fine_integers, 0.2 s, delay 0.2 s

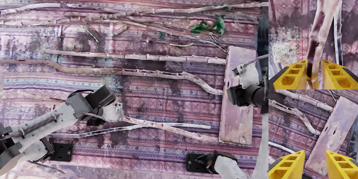R 260 -353 224, 35 13 -93, 36 -93 1, 35. L 158 113 61, 0 -21 -98, -100 -5 1, 21. Camera 52 -17 1045, 22 2 -98, 8 -100 0
25999,-35270,22408,-29681,-5609,-5803,3478,15791,11337,6142,21643,-20522,2184,2118

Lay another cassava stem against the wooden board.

25997,-35266,22412,-29679,-5604,-5802,3508,24618,10706,5708,23258,-18980,2262,0
